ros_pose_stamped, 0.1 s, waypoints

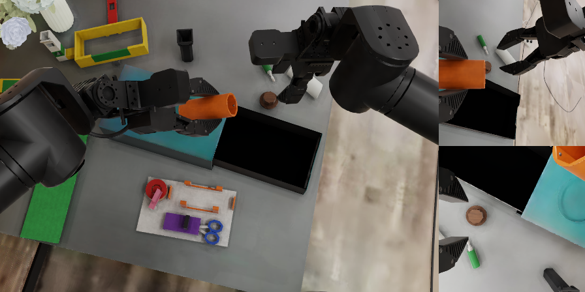R 581 -95 95, 10 19 -98, 99 2 10, 51. L 510 57 175, 22 -67 -71, -95 1 -31, 43. Camera 197 81 901, 31 -4 -95, -12 -99 0
right_pose: {position: {x: 0.5806, y: -0.0947, z: 0.0950}, orientation: {x: -0.693, y: -0.713, z: -0.103, w: 0.033}}
right_gripper: {position: 0.0509}
left_pose: {position: {x: 0.5099, y: 0.0575, z: 0.1749}, orientation: {x: 0.611, y: -0.694, z: 0.350, w: 0.148}}
left_gripper: {position: 0.0427}

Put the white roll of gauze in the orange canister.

right_pose: {position: {x: 0.5742, y: -0.1124, z: 0.1004}, orientation: {x: -0.719, y: -0.671, z: -0.174, w: 0.056}}
right_gripper: {position: 0.0555}
left_pose: {position: {x: 0.5097, y: 0.0576, z: 0.1746}, orientation: {x: 0.611, y: -0.694, z: 0.350, w: 0.148}}
left_gripper: {position: 0.0303}
